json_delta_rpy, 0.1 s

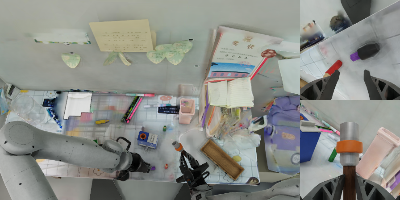R 324 -155 105, 91 32 -26, 41 -78 47, 15. L 267 -4 77, 4 -53 -85, 48 75 -45, 38. Camera 66 -32 1227, 41 2 -91, 4 -100 -1

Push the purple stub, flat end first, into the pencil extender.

{"right": {"grip": 0.00}, "left": {"position": {"x": 0.6, "y": 0.4, "z": -0.2}, "rotation": {"roll": 0.2, "pitch": 6.0, "yaw": 9.9}}}
